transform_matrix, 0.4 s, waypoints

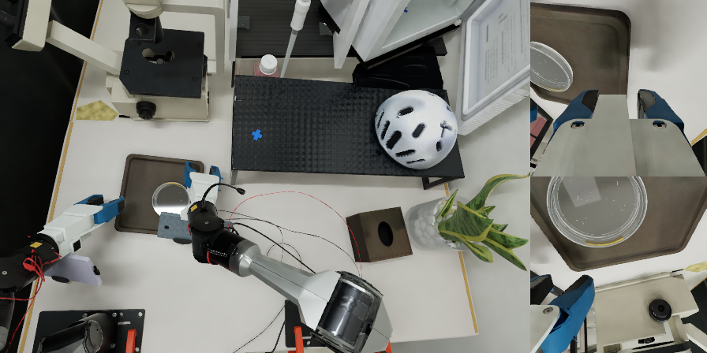R 371 48 50, 61 10 -79, 11 97 20, 43. L 291 257 59, 50 -30 -81, 13 95 -27, 39. Camera 152 -5 854, 24 -13 -96, -3 -99 13
right matrix: -0.788 0.110 0.606 0.371 0.209 0.973 0.095 0.048 -0.579 0.202 -0.790 0.050; gripper: 0.043
left matrix: -0.853 0.133 0.504 0.291 -0.028 0.954 -0.300 0.257 -0.521 -0.270 -0.810 0.059; gripper: 0.039

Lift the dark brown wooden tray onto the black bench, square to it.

right matrix: -0.788 0.108 0.606 0.360 0.204 0.975 0.093 0.047 -0.580 0.197 -0.790 0.024
left matrix: -0.866 0.127 0.483 0.273 -0.033 0.951 -0.308 0.244 -0.498 -0.282 -0.820 0.021; gripper: 0.040
